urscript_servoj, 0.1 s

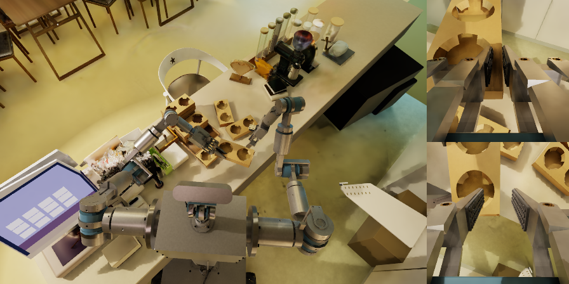R joints 163 -91 -92 -74 21 141 -54, 477 -196 270, 7 20 -98, 95 -31 0, 38. L joints -131 -94 132 -80 -71 83 56, 429 -67 202, -24 -76 -60, -95 31 0, 12. Camera -162 -34 1406, 48 2 -87, 7 -100 2
servoj([2.8397, -1.5925, -1.6020, -1.2963, 0.3589, 2.4603, -0.9361]) # right
rq_move(150) # right
servoj([-2.2938, -1.6323, 2.2960, -1.3900, -1.2448, 1.4522, 0.9690]) # left
rq_move(222) # left

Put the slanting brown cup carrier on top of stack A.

servoj([2.8435, -1.5911, -1.5988, -1.2931, 0.3623, 2.4620, -0.9401]) # right
rq_move(145) # right
rq_move(235) # left
